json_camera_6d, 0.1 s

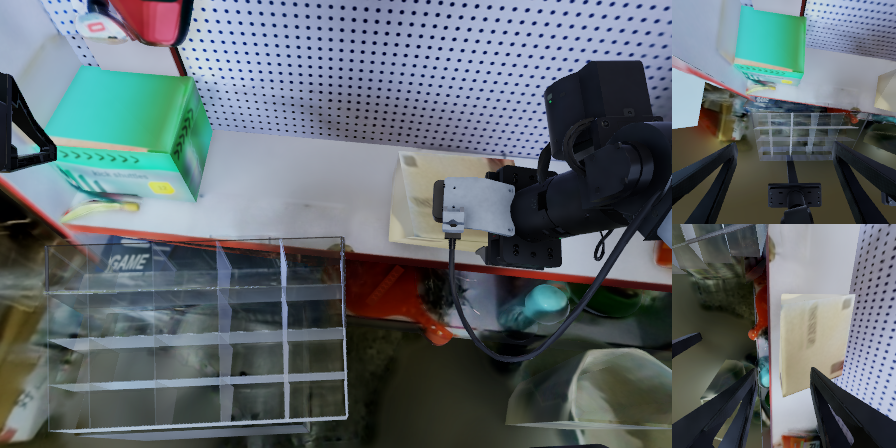R 187 6 475, -16 17 97, 8 -98 19, 57. L -291 -60 309, -3 7 100, 100 -5 4, 98. Camera 550, 2 -52 -86
{"right": {"position": [0.187, 0.006, 0.475], "rotation": [-0.983, -0.106, -0.147, 0.078, -0.979, 0.187], "gripper": 0.057}, "left": {"position": [-0.291, -0.060, 0.309], "rotation": [-0.051, -0.996, 0.073, 0.998, -0.048, 0.036], "gripper": 0.098}}

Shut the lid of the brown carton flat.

{"right": {"position": [0.191, 0.003, 0.438], "rotation": [-0.975, -0.110, -0.192, 0.076, -0.981, 0.176], "gripper": 0.085}, "left": {"position": [-0.291, -0.060, 0.309], "rotation": [-0.050, -0.996, 0.072, 0.998, -0.048, 0.036], "gripper": 0.098}}
